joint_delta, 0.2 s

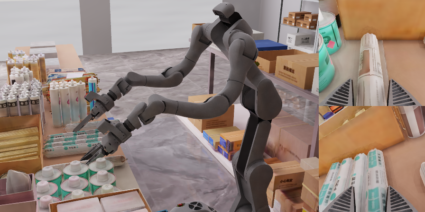R joints -25 -7 -14 -78 54 -40 -21, 790 -55 53, 79 31 -53, 1 -86 -50, 55. L joints 24 21 12 -82 -31 51 10, 790 272 33, 79 -2 -62, -3 -100 0, 60. Base. Camera 917 1750 825, -28 -90 -34, -95 30 0

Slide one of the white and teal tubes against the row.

R501506496501498502494501 L500500500500500500500502
